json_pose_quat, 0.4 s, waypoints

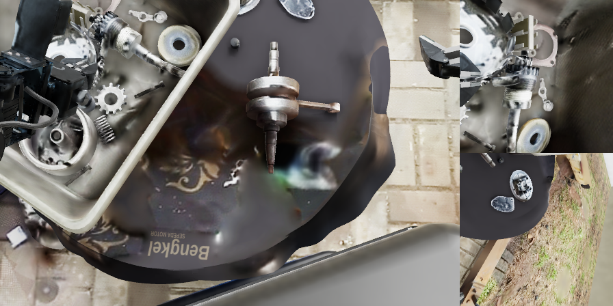R 360 -325 180, 79 21 -57, 27 -96 1, 107. L 488 133 46, 41 -39 -82, -69 -72 0, 6. Camera 157 22 797, 20 -7 -98, -31 -95 0
{"right": {"position": [0.360, -0.325, 0.180], "rotation": [0.058, -0.879, -0.122, -0.458], "gripper": 0.107}, "left": {"position": [0.488, 0.133, 0.046], "rotation": [0.112, 0.886, -0.356, 0.275], "gripper": 0.006}}

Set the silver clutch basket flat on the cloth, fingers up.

{"left": {"position": [0.474, 0.126, 0.176], "rotation": [0.113, 0.885, -0.354, 0.281], "gripper": 0.000}}
